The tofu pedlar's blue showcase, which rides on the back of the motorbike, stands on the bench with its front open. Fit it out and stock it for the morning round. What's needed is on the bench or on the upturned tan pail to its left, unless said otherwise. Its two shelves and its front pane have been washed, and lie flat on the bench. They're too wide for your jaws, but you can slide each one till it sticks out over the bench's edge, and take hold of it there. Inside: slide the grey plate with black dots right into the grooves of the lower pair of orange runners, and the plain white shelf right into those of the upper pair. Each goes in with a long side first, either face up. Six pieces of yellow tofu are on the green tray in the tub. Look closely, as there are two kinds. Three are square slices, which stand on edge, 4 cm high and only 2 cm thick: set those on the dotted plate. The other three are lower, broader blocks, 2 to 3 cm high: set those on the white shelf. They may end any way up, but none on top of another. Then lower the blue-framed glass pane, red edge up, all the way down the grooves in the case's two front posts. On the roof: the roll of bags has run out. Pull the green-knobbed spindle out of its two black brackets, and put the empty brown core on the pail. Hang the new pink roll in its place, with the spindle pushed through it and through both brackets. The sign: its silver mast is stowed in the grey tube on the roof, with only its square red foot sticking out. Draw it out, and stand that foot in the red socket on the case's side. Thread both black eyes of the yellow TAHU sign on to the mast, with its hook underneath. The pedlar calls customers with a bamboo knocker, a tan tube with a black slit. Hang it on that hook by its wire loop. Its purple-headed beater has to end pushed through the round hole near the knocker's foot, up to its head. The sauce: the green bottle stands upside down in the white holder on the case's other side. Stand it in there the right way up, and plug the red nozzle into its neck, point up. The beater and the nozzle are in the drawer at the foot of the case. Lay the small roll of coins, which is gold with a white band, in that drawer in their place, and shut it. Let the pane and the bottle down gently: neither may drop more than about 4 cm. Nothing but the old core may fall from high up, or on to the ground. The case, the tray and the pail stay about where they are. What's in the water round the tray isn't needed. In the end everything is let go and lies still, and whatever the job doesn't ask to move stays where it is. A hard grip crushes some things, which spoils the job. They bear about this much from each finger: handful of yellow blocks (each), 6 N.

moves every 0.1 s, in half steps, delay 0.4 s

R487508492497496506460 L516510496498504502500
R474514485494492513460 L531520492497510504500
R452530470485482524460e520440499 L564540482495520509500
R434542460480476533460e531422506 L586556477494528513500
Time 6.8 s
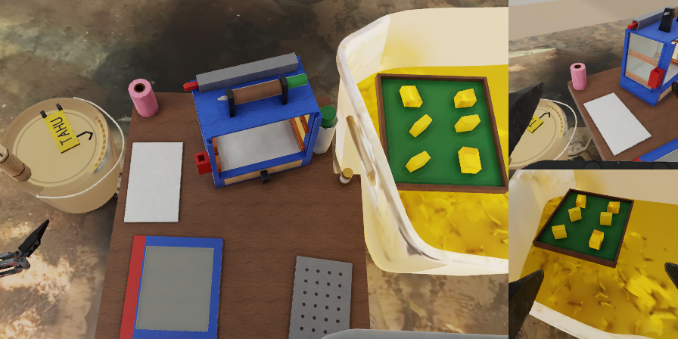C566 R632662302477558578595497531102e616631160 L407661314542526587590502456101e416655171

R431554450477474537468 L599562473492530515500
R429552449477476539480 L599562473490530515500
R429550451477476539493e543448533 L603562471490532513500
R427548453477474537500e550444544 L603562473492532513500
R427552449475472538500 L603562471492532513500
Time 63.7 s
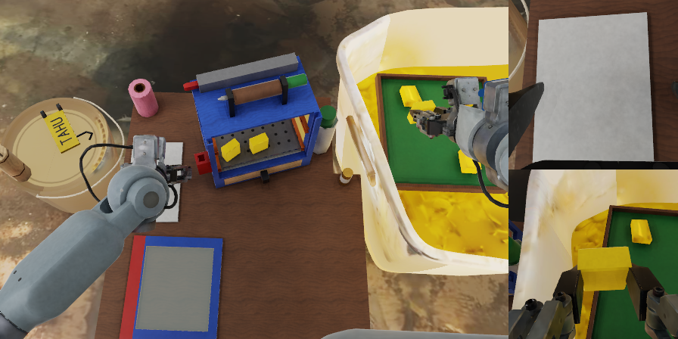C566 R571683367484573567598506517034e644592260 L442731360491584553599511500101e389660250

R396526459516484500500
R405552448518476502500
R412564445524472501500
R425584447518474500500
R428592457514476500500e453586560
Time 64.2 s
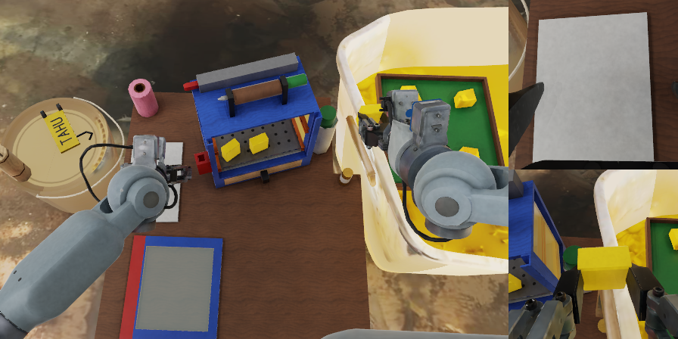C566 R544678361486565575599504515034e632589279 L442731360491584553599511500101e389660250

R440598486510486501500e451598555
R448608503504494499500
R457594528502508500500
R465580545500518500500
R472558564500530500500
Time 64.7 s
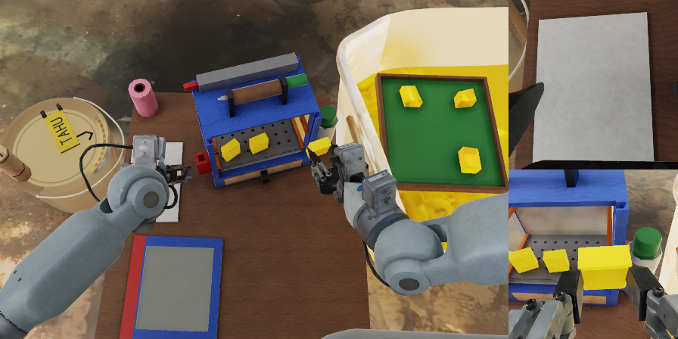C566 R522693351467548581593501537034e620603295 L442731360491584553599511500101e389660250

R482540577500542500500
R484524577502542500500
R489520572502538500500
R496516551502524500500
R500514530502510502500
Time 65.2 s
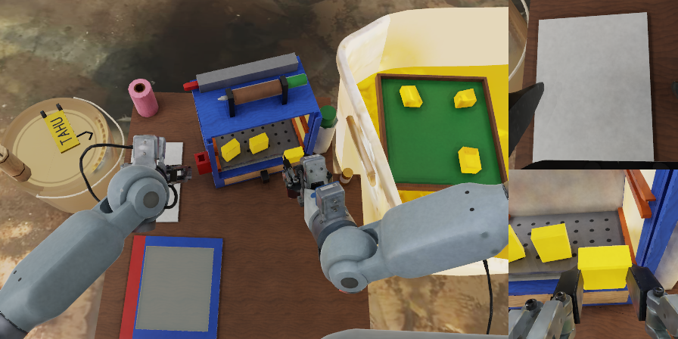C566 R513713360479548585597500523034e602623306 L442731360491584553599511500101e389660250

R505510511e490496503
R502504504e493492505
R499498504
hold
hold
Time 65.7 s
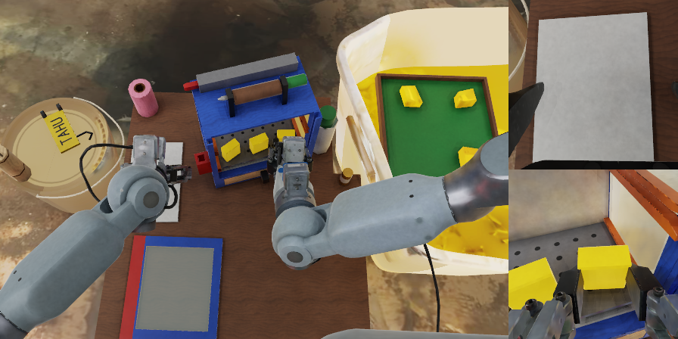C566 R512717373498548588600500502034e588632310 L442731360491584553599511500101e389660250

hold
hold
R500500500500500500514 L500516500
R500500500500500500514 L500530500
R500500500500500500511 L499544496e493486511
L499546496e490480517
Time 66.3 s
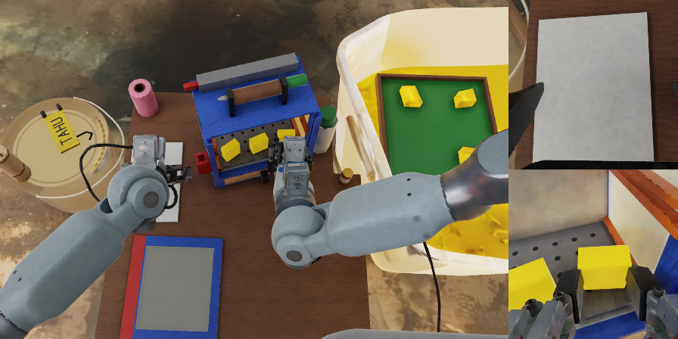C566 R512718373498547588600501502034e587631310 L442731360491584553599511500101e389660251

R500492484 L490528499
R500484466 L488514502
R501476443498488500500 L476504499e481466507
R503472429498476500500 L465502496e472452504
R512468424500462498500 L453500494
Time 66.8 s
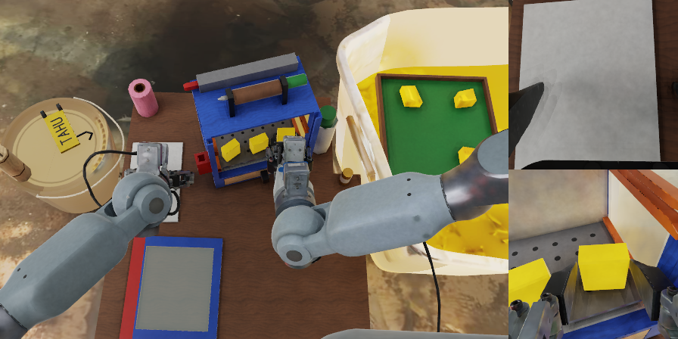C566 R512717373498547588600500502048e588630310 L443738360491584553599511499101e388658252

R512468422498452498500 L454502490
R532454433498462498500 L450502488
R539438445500472500500 L450502486
R550422463500484500509e603436434 L459502491e481460492
R566416479498496500509e603438422 L469502494e486466498
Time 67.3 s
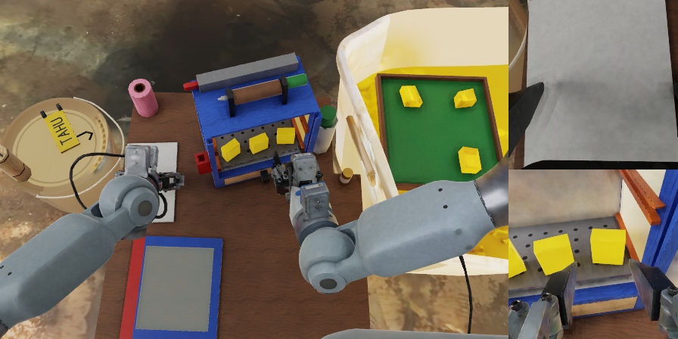C566 R512710358480547586597500522048e598622308 L436739359491584553599511499101e384651252

R578420498498502502507 L485500496
R588432507 L492500499
R603450519500506500500
R606458525498506500500
R607474533498506498500e569490380
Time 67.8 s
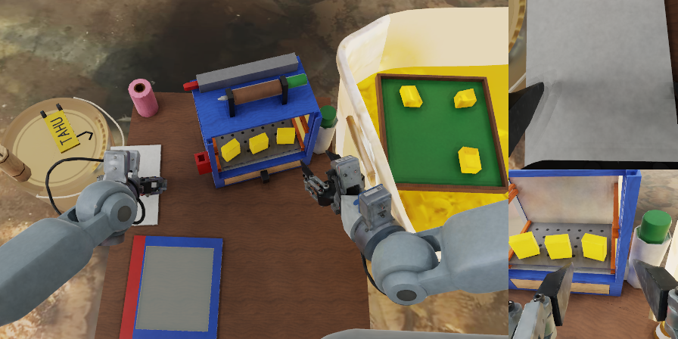C566 R524694349466548581592500539055e623606292 L427739357491584553599511499101e380643250

R608482543498508498500e557506392 Le497486506
R608500553498510498500 Le495484509
R606506559498510498500
R605520563496510499500
R603524565496512499500
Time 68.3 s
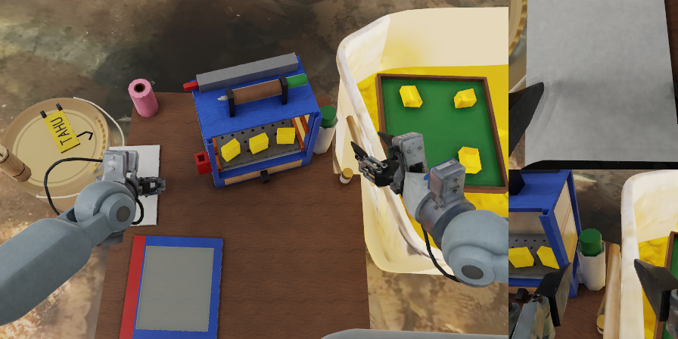C566 R549685354468551580593501537056e642596266 L427739357491584553599511500101e379642250

R593536567496512497500
R583546568496510497500
R565558570496508499500
R558566573496510499500e477522559
R545578571496508497500e471532570 Le497486506
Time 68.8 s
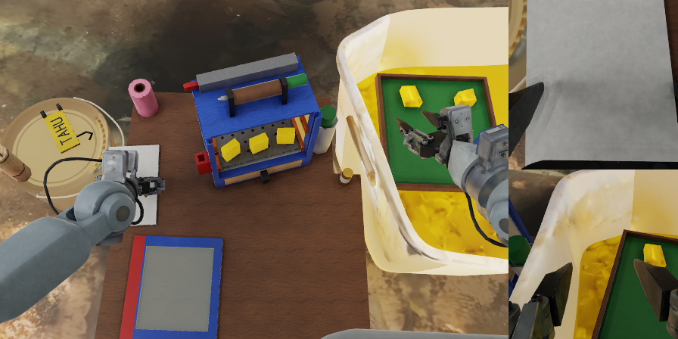C566 R572689368475554580596501529056e646598256 L427739357491584553599511499101e379641251

R537582572496508497500 Le497486508
R530572561496508499500
R525558551496506499500
R518540534
R511524523500504498500
